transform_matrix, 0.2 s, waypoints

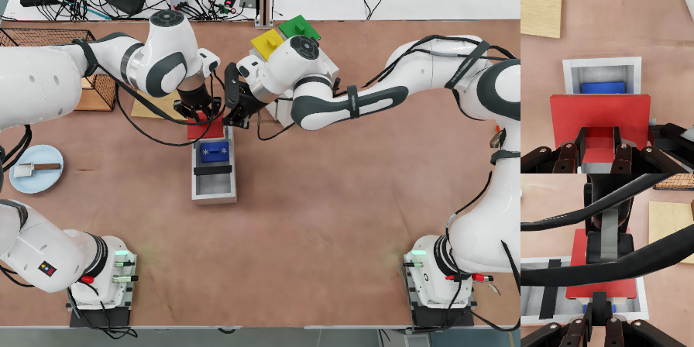R 392 120 204, -4 56 -82, 100 6 -1, 17. L 391 200 205, -11 -6 -99, 4 -100 6, 32. Camera -90 27 1044, 34 0 -94, 0 -100 0
right matrix: -0.049 0.998 -0.040 0.392 0.823 0.063 0.565 0.120 0.566 -0.005 -0.824 0.204; gripper: 0.017
left matrix: 0.993 0.044 -0.108 0.391 0.037 -0.997 -0.061 0.200 -0.111 0.057 -0.992 0.205; gripper: 0.032

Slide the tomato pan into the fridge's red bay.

right matrix: -0.048 0.998 -0.037 0.393 0.821 0.060 0.568 0.122 0.569 -0.003 -0.822 0.207; gripper: 0.000
left matrix: 0.993 0.042 -0.107 0.391 0.035 -0.997 -0.063 0.200 -0.109 0.059 -0.992 0.205; gripper: 0.054
